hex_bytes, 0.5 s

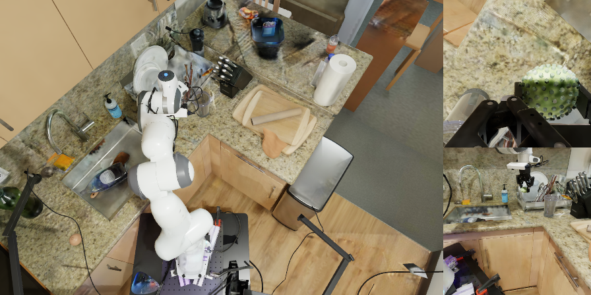R -249 1259 828, -5 100 9, -100 -4 -2, 59. Camera 1617, 0 89 45, 100 0 0

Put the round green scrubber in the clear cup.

3893F981A81A8138F7C79
